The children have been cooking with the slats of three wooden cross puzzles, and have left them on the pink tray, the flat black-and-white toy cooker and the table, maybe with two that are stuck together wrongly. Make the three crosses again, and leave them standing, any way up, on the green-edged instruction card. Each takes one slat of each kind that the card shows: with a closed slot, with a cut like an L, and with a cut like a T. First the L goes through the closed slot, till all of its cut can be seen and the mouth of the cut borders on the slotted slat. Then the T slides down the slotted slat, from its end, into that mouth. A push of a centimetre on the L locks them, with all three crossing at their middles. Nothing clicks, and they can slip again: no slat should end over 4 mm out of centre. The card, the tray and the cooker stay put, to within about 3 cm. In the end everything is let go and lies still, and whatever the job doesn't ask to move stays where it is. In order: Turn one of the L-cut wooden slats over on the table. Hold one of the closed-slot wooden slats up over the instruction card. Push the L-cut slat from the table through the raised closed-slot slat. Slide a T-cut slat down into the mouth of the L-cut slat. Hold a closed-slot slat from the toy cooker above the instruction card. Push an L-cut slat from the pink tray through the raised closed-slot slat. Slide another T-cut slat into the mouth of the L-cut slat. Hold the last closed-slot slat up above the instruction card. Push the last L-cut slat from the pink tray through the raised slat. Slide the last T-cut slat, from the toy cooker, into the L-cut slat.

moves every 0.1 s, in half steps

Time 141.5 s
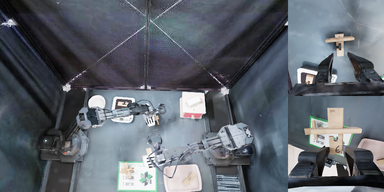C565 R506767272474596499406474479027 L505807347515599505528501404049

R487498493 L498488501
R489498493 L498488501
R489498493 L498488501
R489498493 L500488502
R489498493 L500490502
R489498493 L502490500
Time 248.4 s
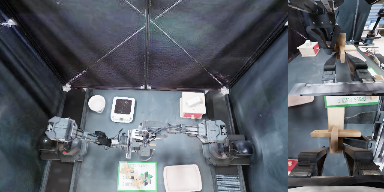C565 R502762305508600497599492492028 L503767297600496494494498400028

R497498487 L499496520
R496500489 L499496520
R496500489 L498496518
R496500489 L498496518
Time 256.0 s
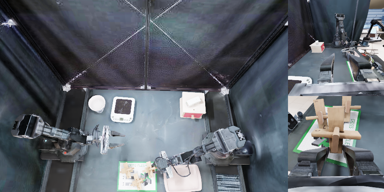C565 R508804267421557477526498404028 L470757302600492498498495400041

R502506500 L500526484502506509500
R502506500 L500524482504508507500
R502506500 L500524482504508507500
R502506500 L500524482504506509500
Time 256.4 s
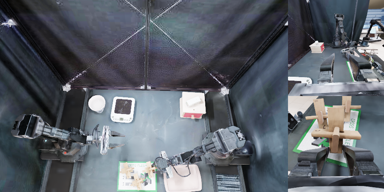C565 R508804267421557477526498404028 L470757302600492497497496400041

L499526485502506509500
R502504500 L500526484502506509500
L500522484503506507500
L499524485502506509500
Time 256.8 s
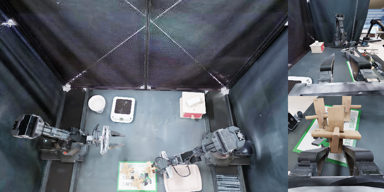C565 R508804267421557477526498404028 L470757302600492497497496400041

L500524484502506509500
L500524484502506509500
L499524485503504507500
L500522484503506507500
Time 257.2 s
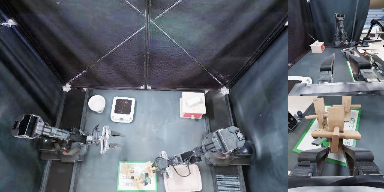C565 R508804267421557477526498404028 L470757302600492498497495400041

L500524484502506509500
L500526484504506509500
L498526481504506509500
L498524481502506509500
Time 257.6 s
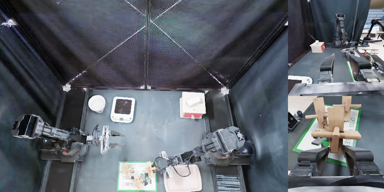C565 R508805267421557477526498404028 L470757302600492498498495400041

L500524482503506507500
L501524480504508507500
L499524479504508507500
L499524479504508509500
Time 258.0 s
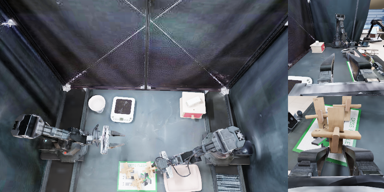C565 R508805267421557477526498404028 L470757302600492498498495400041

L500526482504508509500
L500526482504508509500
L500524484503506507500
L499524485502504509500
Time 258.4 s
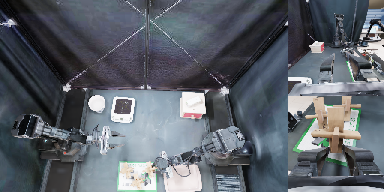C565 R508805267421557477526498404028 L470757302600492497497496400041

L499526485502504509500
L500524484502506509500
L500524482504508507500
L500524482504508507500
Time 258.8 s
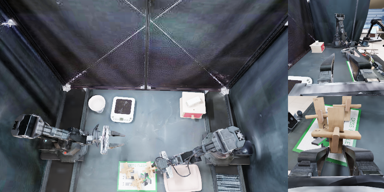C565 R508805267421557477526498404028 L470757302600492497497496400041

L500524484503506507500
L499526485502504509500
L499526485502506509500
L500526484502506509500
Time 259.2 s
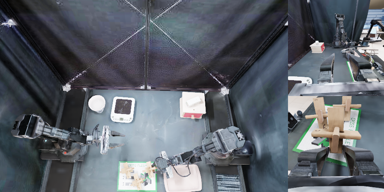C565 R508805267421557477526498404028 L470757302600492497497496400041

L500524482504506509500
L500524484502506509500
L498526483502506509500
L500524482503506507500
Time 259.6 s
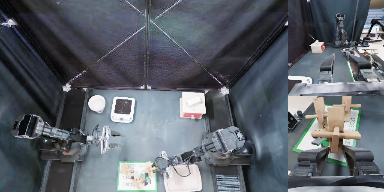C565 R508805267421557477526498404028 L470757302600492498498495400041

L500522482503506507500
L500524482504508509500
L499526479504508509500
L500524482504506509500
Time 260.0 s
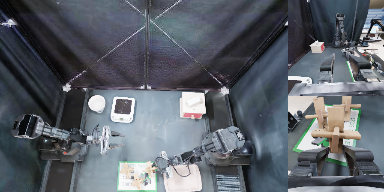C565 R508805267421557477526498404028 L470757302600492498497496400041

L500524484503506507500
L500522484503506507500
L500524482504506509500
L500526482504506509500
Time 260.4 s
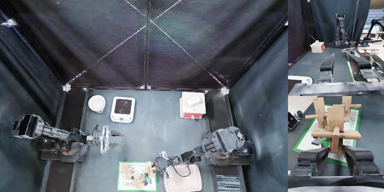C565 R508805267421557477526498404028 L470757302600492498498495400041

L500524482502506509500
L501522480503508507500
L501522480504508507500
L500522482504508507500
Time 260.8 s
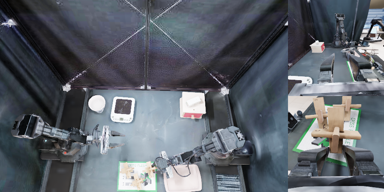C565 R508805267421557477526498404028 L470757302600492498497496400041

L500524482504506509500
L500524484502506509500
L500524484502506509500
L500522484503506507500
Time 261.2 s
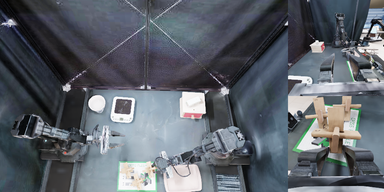C565 R508805267421557477526498404028 L470757302600493498498496400041

L500522482503506507500
R498508500 L500522482503506507500
R496516499502498500490 L500524482503506507500
R496520499 L501524480504508509500
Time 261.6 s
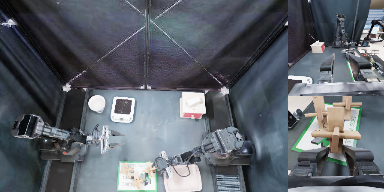C565 R509806267422558477527498404028 L470757303600492498498495400041

R496518499504498501490 L501526480504508509500
R494516499 L500524482504508509500
R492514498 L500522482503506507500
R490506498 L500522484503506507500
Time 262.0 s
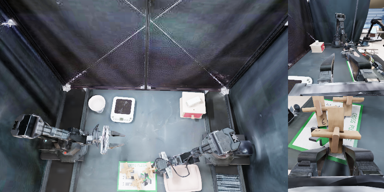C565 R508810267422558478527499404028 L470757302600492498497496400041

R490504498 L500522484503506507500
R491502496 L500524484502506509500
R492502498 L500526482502506509500
R494500499 L500524482502506509500
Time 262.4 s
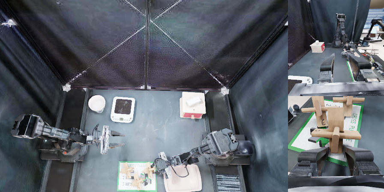C565 R507810267421558478527499404028 L470757302600492498498495400041

R496500499 L500524482503506507500
L501524480504508507500
L501524480504508509500
L500526482504508509500
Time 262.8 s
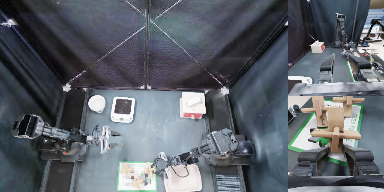C565 R507810267421557478527499404028 L470757302600493498497496400041

L498524481502508509500
L500522482503506507500
L499522485503504507500
L499522485503506507500
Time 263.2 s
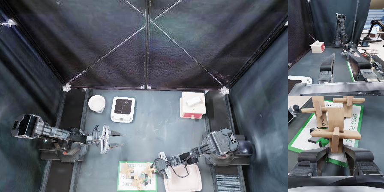C565 R507810267421557478527500404028 L470757302600492498498495400041

L500524482504506509500
L500526482504506509500
L500524482502506509500
L500522482503508507500
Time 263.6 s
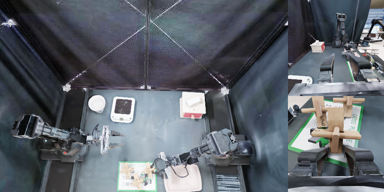C565 R507810267421557478527500404028 L470757302600493498498495400041

L501522480504508507500
L500524482504506507500
L500524484503506507500
L500524484502506509500
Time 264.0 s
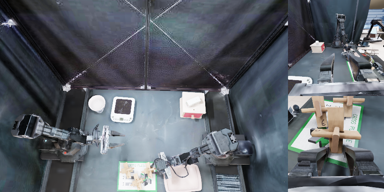C565 R507810267421557478527500404028 L470757302600492498498495400041

L500526484504506509500
L500526482504506509500
L500524482503506507500
L500524482503506507500
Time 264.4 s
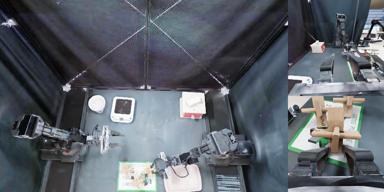C565 R507810267421557478527500404028 L470757303600492498498495400041

L501524480504508507500
L499526479504508509500
L500526482504508509500
L500526482504506509500
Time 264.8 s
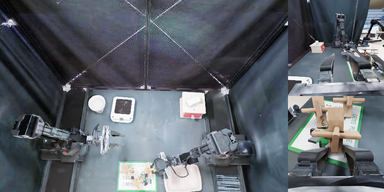C565 R507810267421557478527500404028 L470757302600492498497496400041

L500524484502506509500
L500524484502506509500
L500524484502506509500
L498522481504508507500
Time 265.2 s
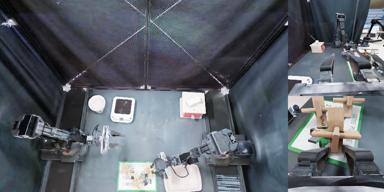C565 R507810267421557478527500404028 L470757302600493498497496400041

R498500501500500500514 L500522482503506507500
R498500500500500500512 L500522484503506507500
R500500500500500498510 L500524484502506509500
L500524484502506509500
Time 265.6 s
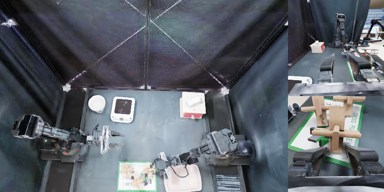C565 R507811267422558478527500404038 L470757302600492498497496400041

R498498501 L500524482502506509500
R498496501 L500524482503506507500
R525474508 L500522482503506507500
R554452517 L500524482502508509500
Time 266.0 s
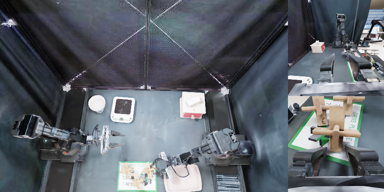C565 R509809267422559478527500404038 L470757302600492498498495400041

R567416522500500502505 L499524479504508509500
R569396522500500502505 L500524482504508509500
R565388521 L500522484503506507500
R563390519 L500524484503506507500
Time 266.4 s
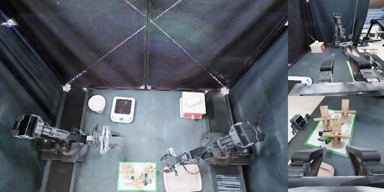C565 R520790270421557477528500404043 L470757302600492497497496400041

R542432512 L500522484503506507500
R523474505 L500526484502506509500
R510502502 L500526484502506509500
R506506501 L500526484502506509500
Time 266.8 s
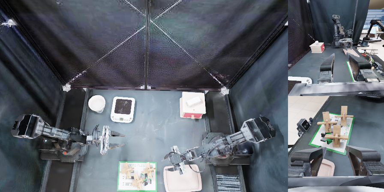C565 R523784271421557477528500404043 L470757302600492497497496400041

R503504503 L500526484502506509500
R503504503 L500526484502506509500
R503506503 L500526484504506509500
R504506501 L499522487503504507500
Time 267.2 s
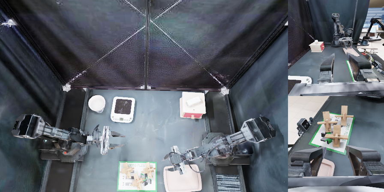C565 R524784271421558477528500404043 L470758301600494497496496400041

R504506501 L498514489501504504500
R501504502 L500510490
R501504502 L500508492
R501504502 L500508492
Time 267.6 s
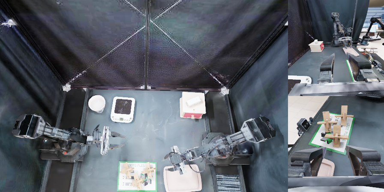C565 R524784271421558477528500404043 L470759301600494496496496400041

R502504500 L500510492
R502504500 L500508492
R501504502 L500508492
R501504502 L500506492
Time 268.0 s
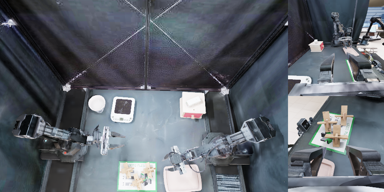C565 R524784271421558477528500404043 L470759301600494496496496400041

R501504502 L500508492
R501504502 L500508492
R501504502 L499508494
R503504503 L500508492
R502504500 L500506492
R502504500 L500508492
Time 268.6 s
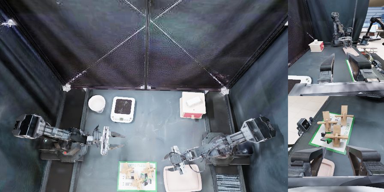C565 R524784271422558477528500404043 L470759301600494496496496400041

R501504502 L500508492
R501504502 L500508492
R502504500 L500508492
R501504502 L500506492
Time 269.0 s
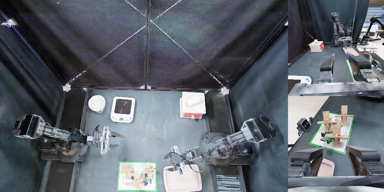C565 R524784271422558477528500404043 L470759301600495496496496400041

R501504502 L500508492
R501504502 L500508492
R501504502 L500506492
R502504500 L500508492
L500508492
L500508492
L500506492
L500506492
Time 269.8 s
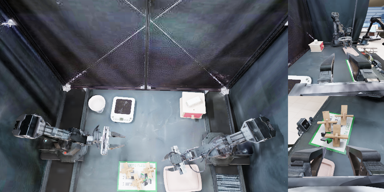C565 R524784271422558477528500404043 L470759301600495496496496400041

L500506492
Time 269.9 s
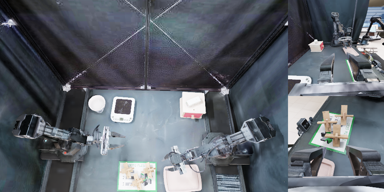C565 R524784271422558477528500404043 L470759301600495496496496400041

done
